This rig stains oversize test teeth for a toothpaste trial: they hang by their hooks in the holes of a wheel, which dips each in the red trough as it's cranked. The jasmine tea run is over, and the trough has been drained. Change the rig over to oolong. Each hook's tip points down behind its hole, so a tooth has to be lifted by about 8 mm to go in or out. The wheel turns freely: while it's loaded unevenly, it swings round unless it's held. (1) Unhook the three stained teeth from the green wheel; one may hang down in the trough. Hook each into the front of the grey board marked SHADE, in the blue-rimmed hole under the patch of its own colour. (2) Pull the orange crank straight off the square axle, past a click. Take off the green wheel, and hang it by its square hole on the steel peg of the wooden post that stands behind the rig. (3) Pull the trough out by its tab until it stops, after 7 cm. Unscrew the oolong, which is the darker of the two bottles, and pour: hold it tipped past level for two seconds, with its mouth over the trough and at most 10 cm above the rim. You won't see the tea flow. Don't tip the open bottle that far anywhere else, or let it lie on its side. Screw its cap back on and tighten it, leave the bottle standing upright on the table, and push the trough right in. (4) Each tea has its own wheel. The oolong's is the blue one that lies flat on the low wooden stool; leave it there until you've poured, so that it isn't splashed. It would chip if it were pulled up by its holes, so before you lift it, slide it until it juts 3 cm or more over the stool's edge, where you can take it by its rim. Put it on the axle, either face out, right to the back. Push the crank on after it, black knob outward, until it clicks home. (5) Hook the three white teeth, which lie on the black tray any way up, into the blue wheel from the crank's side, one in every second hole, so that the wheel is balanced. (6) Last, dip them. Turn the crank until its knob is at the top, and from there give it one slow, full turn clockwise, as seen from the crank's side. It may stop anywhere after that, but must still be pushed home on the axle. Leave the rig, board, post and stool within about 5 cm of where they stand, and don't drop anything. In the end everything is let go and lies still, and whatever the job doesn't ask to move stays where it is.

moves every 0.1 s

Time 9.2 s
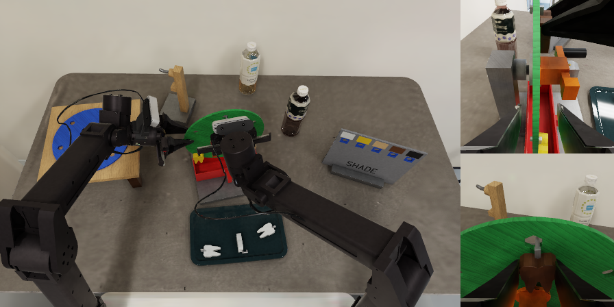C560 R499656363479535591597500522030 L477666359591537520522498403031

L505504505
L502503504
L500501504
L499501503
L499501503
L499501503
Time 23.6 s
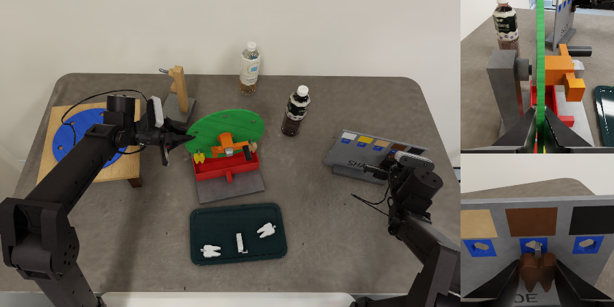C560 R615684356523539589596504473030 L479667360590538521523499403005

R498501503
R498500501
R498503501
R498506501
R498507501
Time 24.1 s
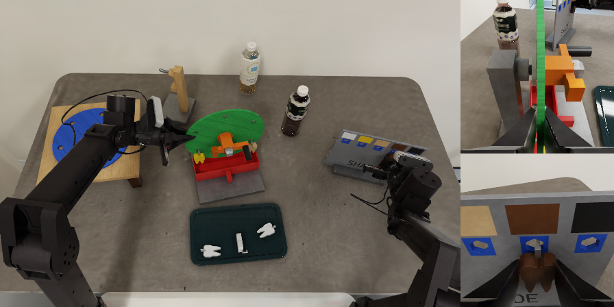C560 R615685357523539589596504473030 L479667360590538521523499403005

R498504500
R498502499
R498502499
R498502499
R498502499
R498502499
R498502499
R499502499
hold
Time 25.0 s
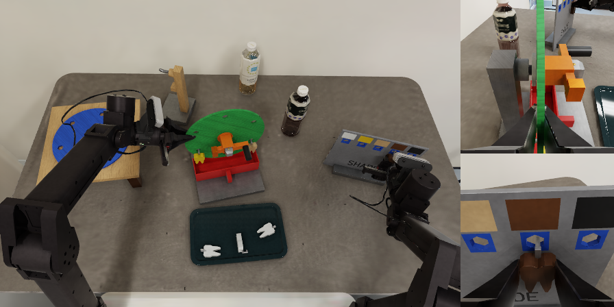C560 R615686356523538589596504474030 L479667360590538521523499403005

hold
R499501500500500500514
R500501500500500500509
R500500500500500500505
hold
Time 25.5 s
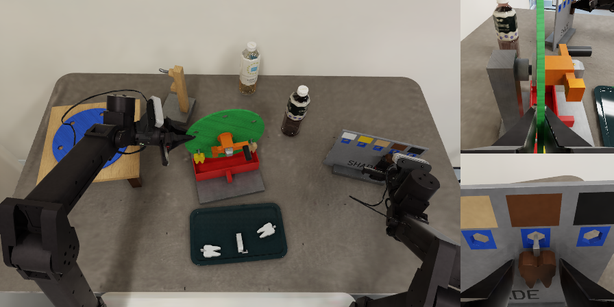C560 R614686356523539589596504474039 L479667360590538521523499403005

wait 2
R495500490
R489500480501499499500
R476500486503497499500
R467499497504495499500
R465499502505495500500
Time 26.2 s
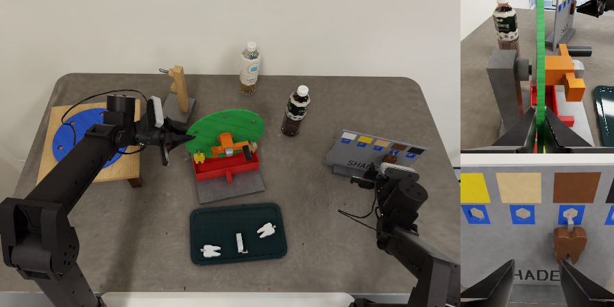C560 R604687351518536592598503480039 L479667360590538521523499403005

R466499502506496500500
R465499502506496500500
R464497503506496499500
R478497502504498500500
R478498502504498500500
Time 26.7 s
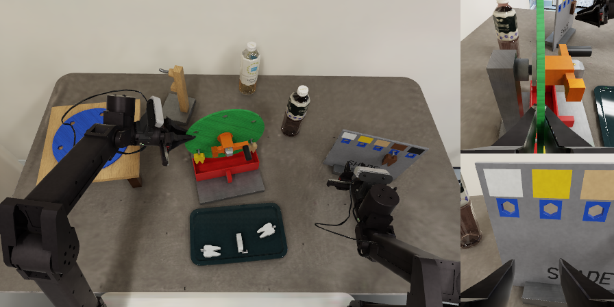C560 R588687352510529595599504488039 L479667360590538521523499403005

R471500501505497500500
R463500501505495500500
R478497501504498500500
R479498502505498500500
R472500502505497500500
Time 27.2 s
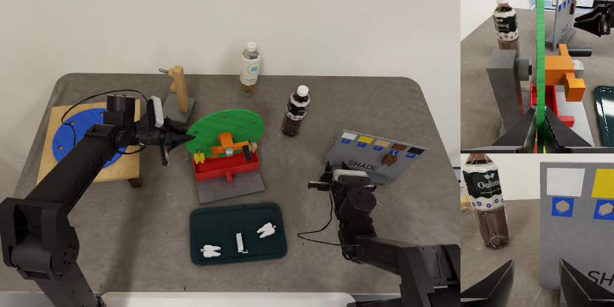C560 R575687353504524597600503495039 L479667360590538521523499403005

R463500501505496500500
R478497501504498500500
R479497501505498501500
R472499502505497500500
R463499502505496500500
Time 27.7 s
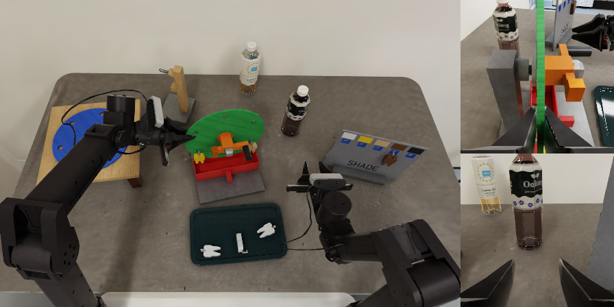C560 R558689354495518598600503504039 L479667360590538521523499403005

R477497502504498500500
R478497501505498500500
R472499502505497500500
R463499502505495500500
R477498501504498500500
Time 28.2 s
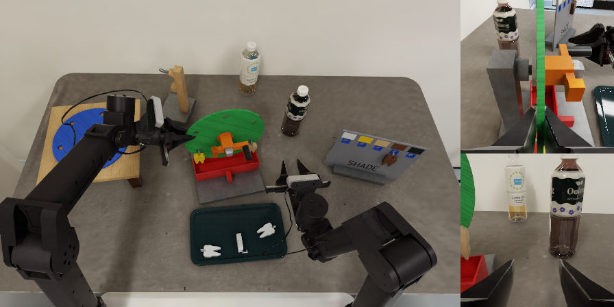C560 R543689355488512599599502512039 L479667360590538521523499403005

R478499501504498500500
R472500502504497500500
R466501501504495499500
R477500500504497499500
R483501500503499499500
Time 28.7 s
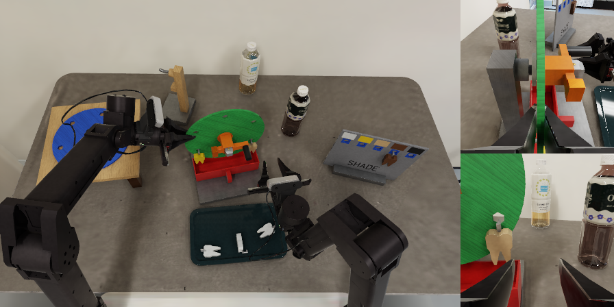C560 R530689356482506598598501518039 L479667360590538521523499403005

R483500501503499500500
R483501500502498500500
R487501500502498500500
R490501500
R492501500
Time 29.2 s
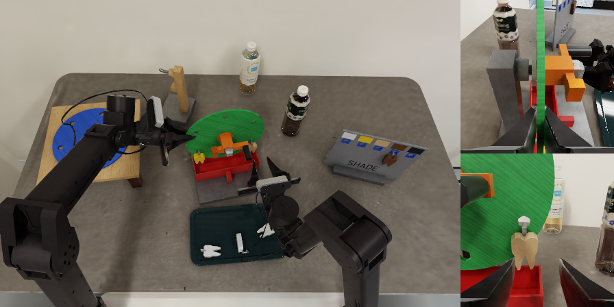C560 R522689356479502598598501521039 L479667360590538521523499403005

R493502500501500499500
R494503500
R493502500501499499500
R493501500
R496502499
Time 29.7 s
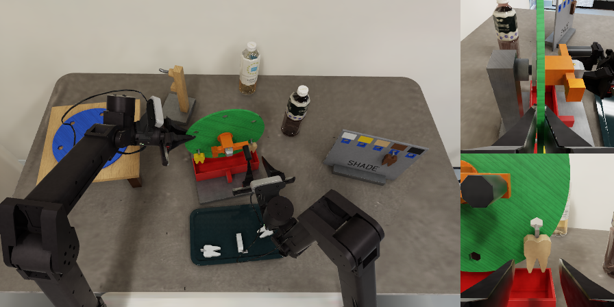C560 R519689356477501597597500523039 L479667360590538521523499403005

R498502499
R501502500
R501502500
R501502500
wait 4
R499501509
R499501517
R499502517
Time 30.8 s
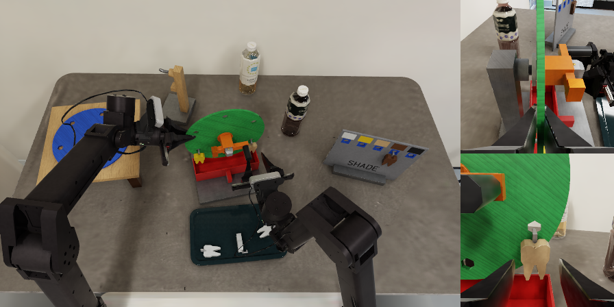C560 R519689360479500598598500521039 L479667360590538521523499403005

R497503513
R496503511
R497503510
R497502509
R497502508
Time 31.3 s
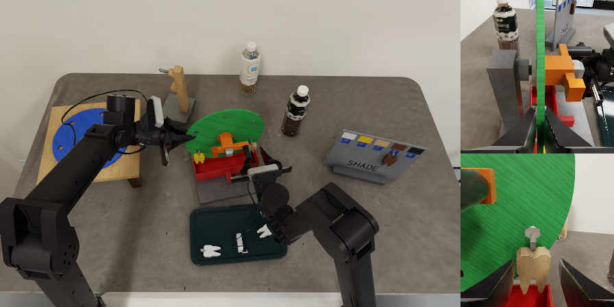C560 R518689366479500598598499521039 L479667360590538521523499403005

R497502507
R498502507
R498502507
R498502504
R498502502
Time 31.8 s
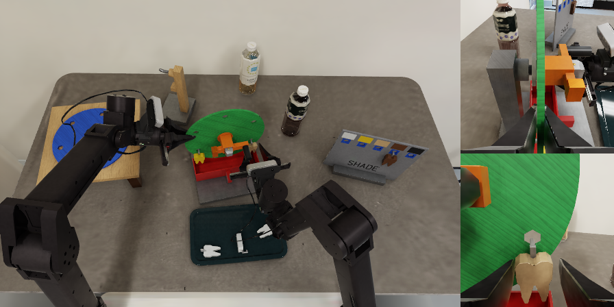C560 R518689368479501598598499521039 L479667360590538521523499403005

R499501501
R499502500
R499502500
hold
hold
R500501500499500500481
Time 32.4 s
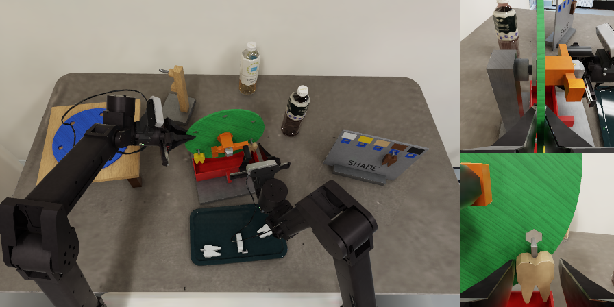C560 R517690368478501598598499522035 L479667360590538521523499403005

R500500500499500500481
R500500500500500500488
R500500500500500501489
R500499500500500501489
hold
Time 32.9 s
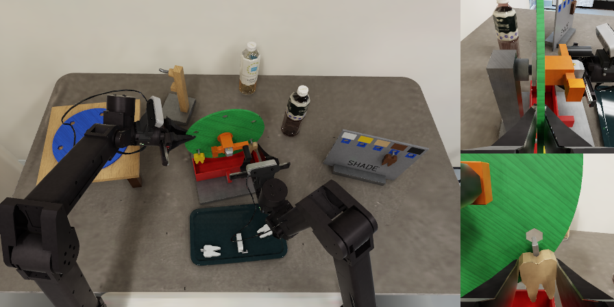C560 R517690368478501597598499522032 L479667360590538521523499403005

hold
R500495500
R500490500
R500491500
R500496500
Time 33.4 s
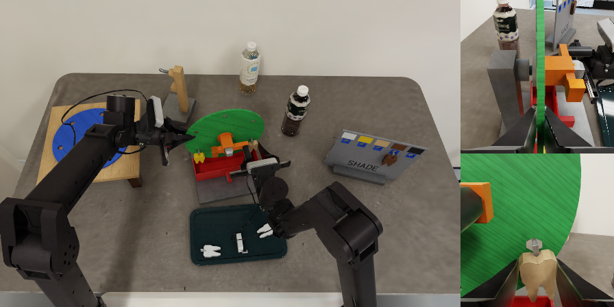C560 R517688368478502597598499522032 L479667360590538522523500403005

hold
hold
R500499496
R500500492
R500498486
R502496482
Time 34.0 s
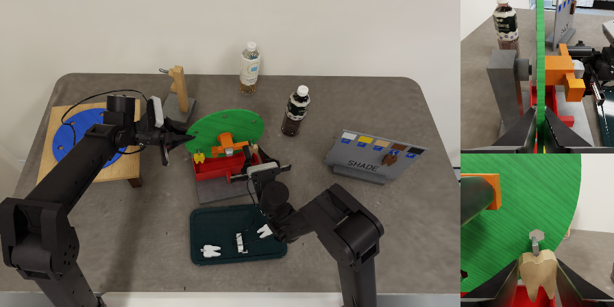C560 R517689364477503597597499523032 L478667360590538521523499403005

R517495484501503501490
R531495488500506502490
R532495493500507502490
R533495495500507503490
R534495494500507503490
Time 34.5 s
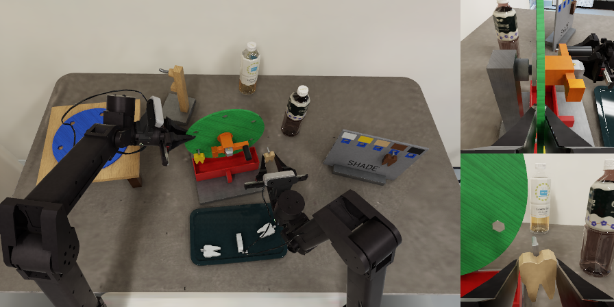C560 R531688359485504599599501515032 L478667360590538521523499403005

R538495495500508503490
R524495497500505502490
R525496497500505502490
R531497496499506502490
R538497495498507502490
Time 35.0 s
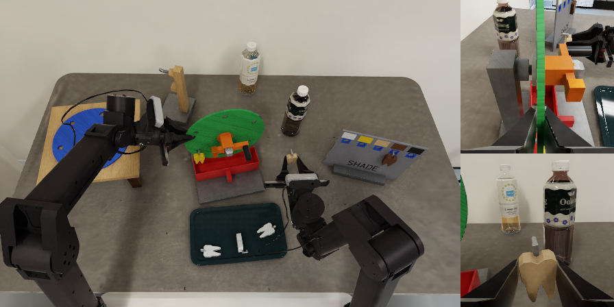C560 R547686357496506600600504504031 L478667360590538521523499403005

R524497497499504502490
R523499497499504502490
R529499495498505502490
R537497495499507502490
R523498497499504501490
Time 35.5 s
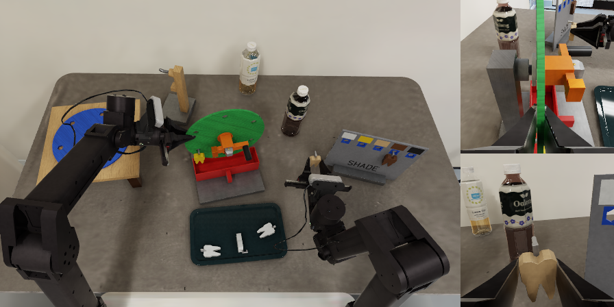C560 R561685355506508599600507493031 L478667360590538521523499403005

R522499496499503501490
R529499495498504502490
R537498495498507502490
R522499497499504501490
R521500497499504501490
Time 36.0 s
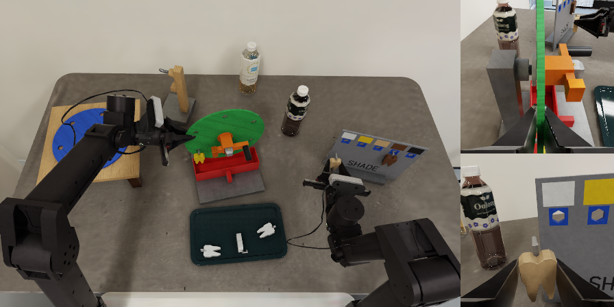C560 R575685353514510598598509485031 L478667360590538521523499403005

R529499496499505502490
R537497494498507502490
R523499496499504502490
R520500497499503502490
R524499497499503501490
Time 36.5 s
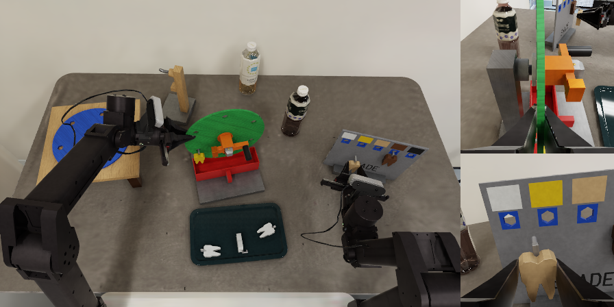C560 R589685351523513596596511475031 L478667360590538521523499403005

R526497497499504501490
R521498497499503501490
R516498498499502501490
R509498500
R506498503500501501490
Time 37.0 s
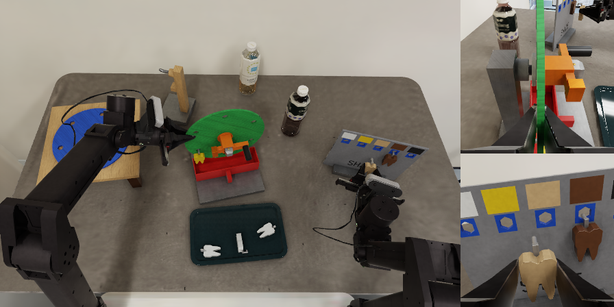C560 R598685349528516595595512470031 L478667360590538521523499403005

R506497505
R507497505
R507497505501501500490
R506498505
R506497505
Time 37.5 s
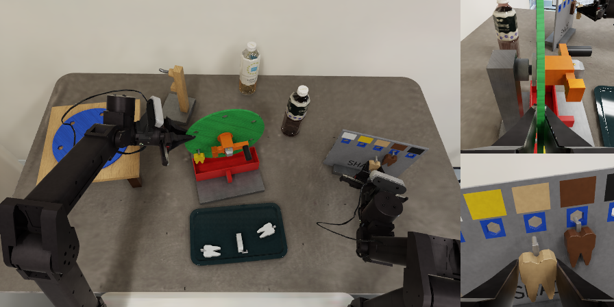C560 R601685351530517594594512468031 L478667360590538521523499403005

R506496504501501500490
R503496503
R501498502
R500498501
R500497501
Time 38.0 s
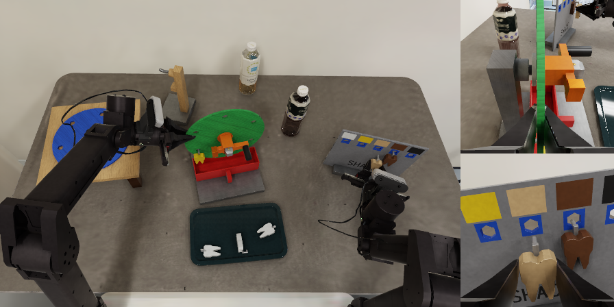C560 R602685352530517594594513467031 L478667360590538521523499403005

R500497501
R500497501
R500497501
R500497501
R500499500
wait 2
R500501505
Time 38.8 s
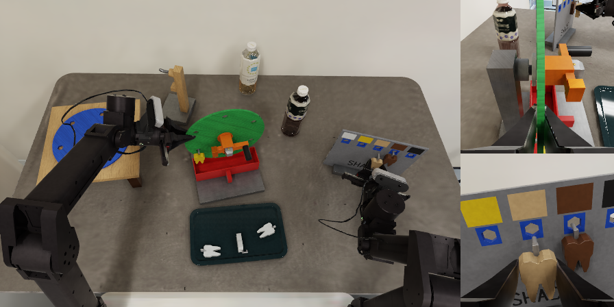C560 R602684353531516594594513467031 L478667360590538521523499403005

R499502510499501498490
R500501511
R502500510
R504500509
R505500509
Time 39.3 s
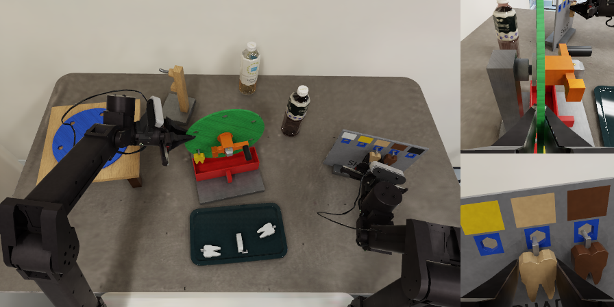C560 R603684358531516594594512467031 L478667360590538521523499403005

R505501508
R503501507
R501501505
R501501503
R500502502
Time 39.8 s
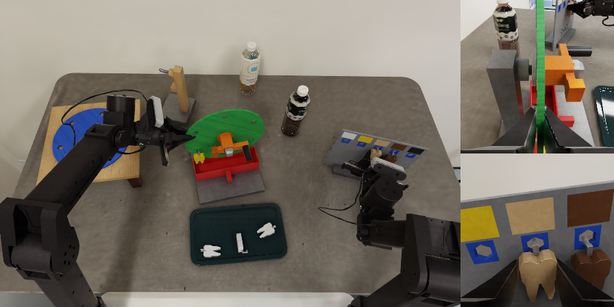C560 R604684360531516594594512467031 L478667360590538521523499403005

R500504501
R500507501
R500509501
R500507499
R500503498
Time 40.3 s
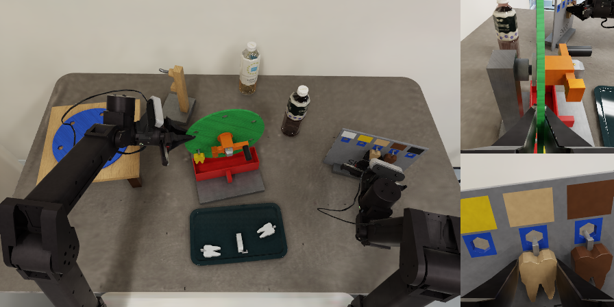C560 R604686360531515594594512467031 L478667360590538521523499403005

R500502498
R500502498
R500502499
R500502499
R500502499
R500502499
R500502499
R500502499
R500502499
R500502499
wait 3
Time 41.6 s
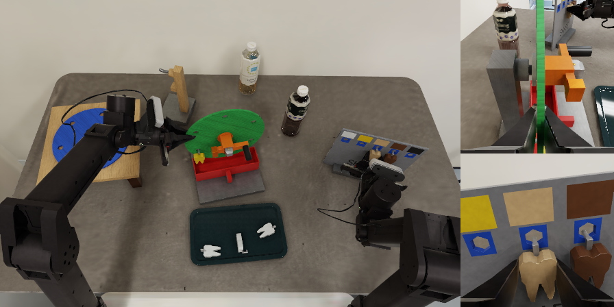C560 R604686360531515594594511467031 L478667360590538521523499403005

R500502500499501500514
R500502500499501500508
hold
R500495502
R500495502
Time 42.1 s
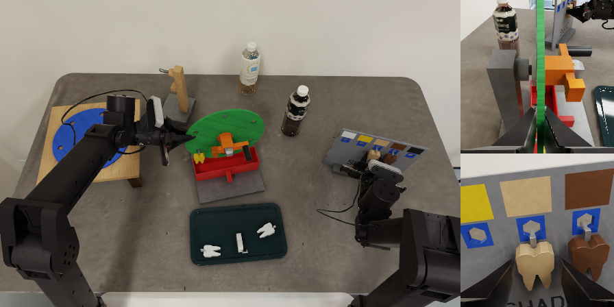C560 R604688359532518593593511466039 L478667360590538521523499403005

R500496502
R500497502
R493498491501499500500
R486499479
R475499483501497500500
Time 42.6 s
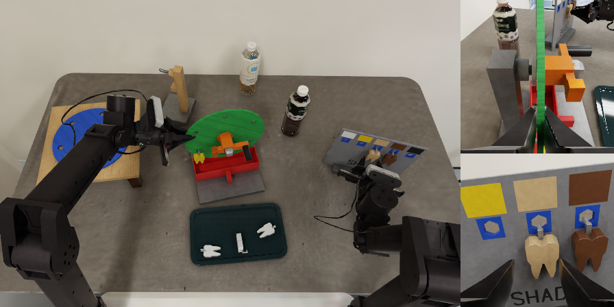C560 R600687355530517594594511468039 L478667360590538521523499403005

R467500492501496499500
R463500497500495499500
R464500497500496499500
R465501496499496499500
R465502495499496499500
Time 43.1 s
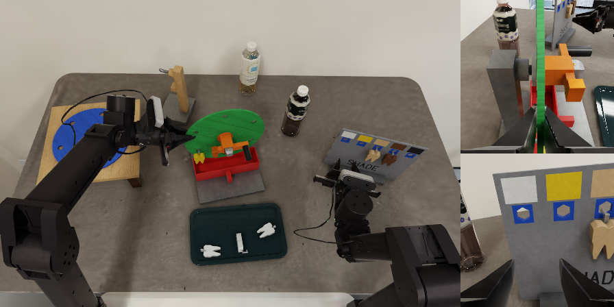C560 R581687354522516596597509477039 L478667360590538521523499403005

R477502497
R477503497499498499500
R471502497499497499500
R464501497500495499500
R477502498
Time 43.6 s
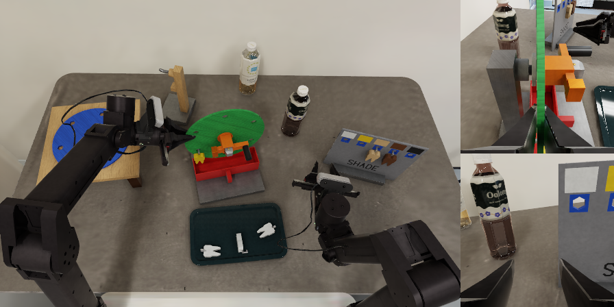C560 R566687352515516598598508484039 L478667360590538521523499403005

R477501498500498499500
R471500497500497499500
R463501497499495499500
R477502498499498499500
R477503498499498498500
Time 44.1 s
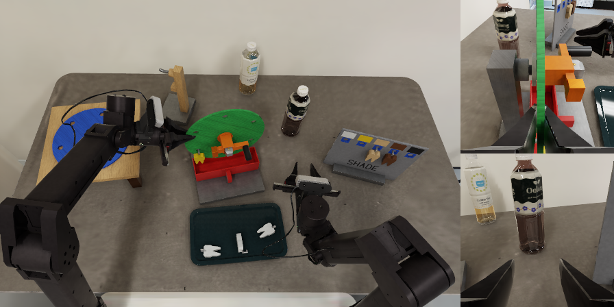C560 R552687352509515598599506490039 L478667360590538521523499403005

R471503497499497498500
R463502497499495498500
R477503498499497499500
R478503497499498499500
R471503497499497498500
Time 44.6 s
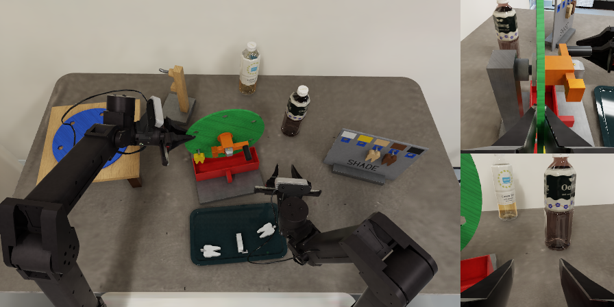C560 R537687351502515599600505497039 L478667360590538521523499403005

R463503497499495498500
R477504498498497498500
R477503498498498498500
R471503497499497498500
R463504496499495499500
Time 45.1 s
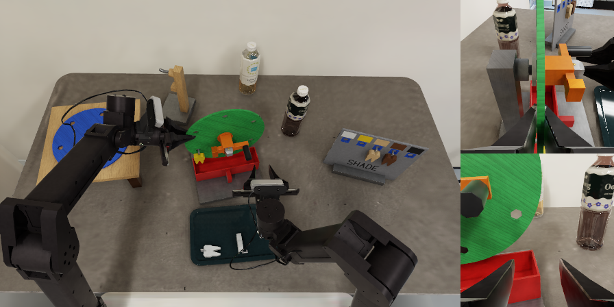C560 R522688350495516599600503505039 L478667360590538521523499403005

R477504498499497499500
R477504498499498498500
R470504498499497498500
R462504496499495498500
R476504498499497498500
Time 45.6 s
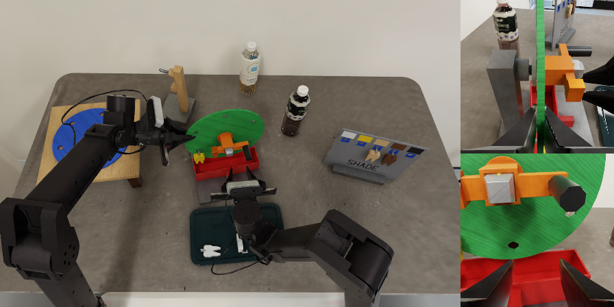C560 R507688349488516598599502512039 L478667360590538521523499403005

R477504498499497498500
R471504498499497498500
R465504496498495497500
R476505497498497497500
R481505499499498497500
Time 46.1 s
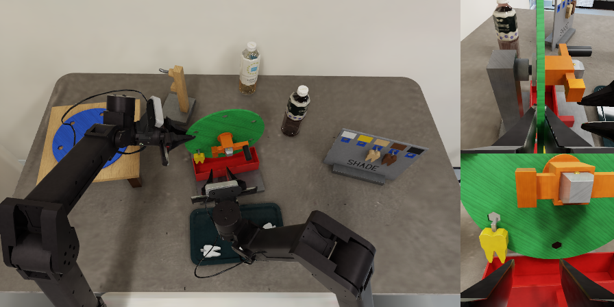C560 R493688348482517597598501518039 L478667360590538521523499403005

R482505499499498498500
R482504498499498498500
R486504498499498498500
R489504499
R491504499
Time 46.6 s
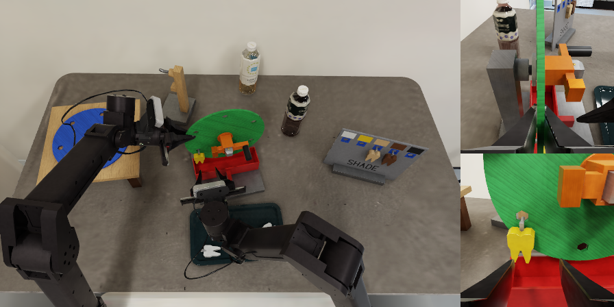C560 R486689347479517596598500521039 L478667360590538521523499403005

R492504499499499499500
R493504499
R493503500499499499500
R492503499
R495504499
